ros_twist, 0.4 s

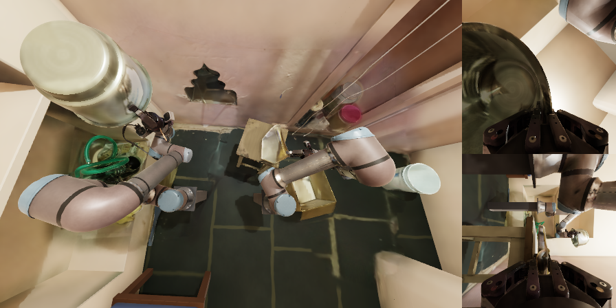R 343 -409 184, 4 100 0, 1 0 100, 23. L 340 339 725, -11 -6 99, -68 -72 -12, 7. Camera 71 -22 1146, 25 2 -97, 4 -100 -1

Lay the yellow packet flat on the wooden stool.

right_twist: {linear: {x: 0.000, y: 0.000, z: -0.008}, angular: {x: 0.00, y: 0.00, z: 0.00}}
right_gripper: {position: 0.000}
left_twist: {linear: {x: 0.000, y: 0.000, z: 0.000}, angular: {x: 0.00, y: 0.00, z: 0.00}}
left_gripper: {position: 0.000}
